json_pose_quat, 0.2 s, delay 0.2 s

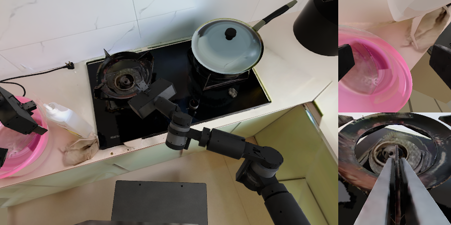R 546 74 130, 62 57 -53, 67 -74 -1, 3. L 370 413 185, -2 -1 -100, -67 -74 3, 86. Camera 159 -76 832, 37 3 -93, 3 -100 -2
{"right": {"position": [0.546, 0.074, 0.130], "rotation": [0.177, -0.817, -0.314, -0.450], "gripper": 0.003}, "left": {"position": [0.370, 0.413, 0.185], "rotation": [0.011, 0.934, -0.358, -0.009], "gripper": 0.086}}

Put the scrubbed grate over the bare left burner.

{"right": {"position": [0.546, 0.074, 0.106], "gripper": 0.000}}
